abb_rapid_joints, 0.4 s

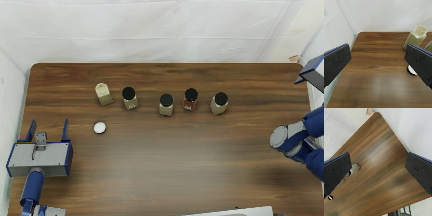R joints -55 99 125 -137 -33 144 -15, 385 -401 264, 26 0 -97, -67 -72 -18, 86. L joints -52 -91 123 -143 39 52 -17, 398 330 141, 86 -5 -51, -7 -100 -2, 86. Camera 64 37 1205, 32 -3 -95, -10 -99 0
T_ROB_R: MoveAbsJ [-54.9,99.1,125.2,-136.6,-32.6,144.0,-14.7], vmax, fine, tool0;
T_ROB_R: g_MoveTo 86.0;
T_ROB_L: MoveAbsJ [-51.6,-91.4,123.3,-143.2,39.1,51.7,-17.4], vmax, fine, tool0;
T_ROB_L: g_MoveTo 86.0;

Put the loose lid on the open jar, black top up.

T_ROB_L: MoveAbsJ [-56.2,-95.8,129.7,-137.2,41.8,60.1,-15.8], vmax, fine, tool0;
T_ROB_L: g_MoveTo 82.9;
